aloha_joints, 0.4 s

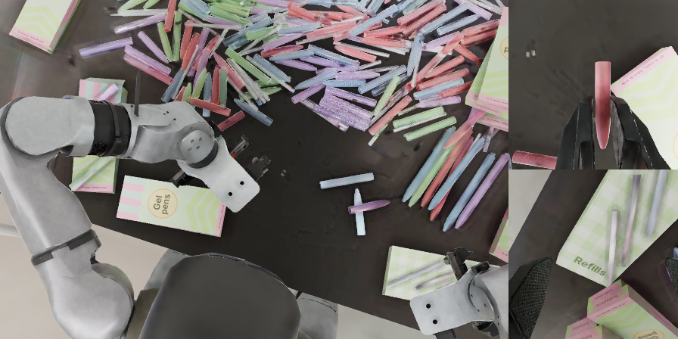R joints -94 -112 115 -25 -12 -17 52, 159 -285 73, 3 -6 -100, 77 64 -2, 82. L joints -107 64 -121 -24 -40 13 -36, 200 71 54, -12 -34 -93, -88 47 -6, 10. Camera 92 -3 951, 15 5 -99, 32 -95 0
[-1.862, 1.115, -2.107, -0.418, -0.693, 0.224, -0.636, 0.13, -1.641, -1.947, 2.001, -0.430, -0.210, -0.305, 0.916, 1.00]

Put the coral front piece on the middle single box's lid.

[-1.877, 1.282, -2.245, -0.533, -0.528, 0.064, -0.702, 0.00, -1.641, -1.947, 2.001, -0.430, -0.210, -0.305, 0.916, 1.00]
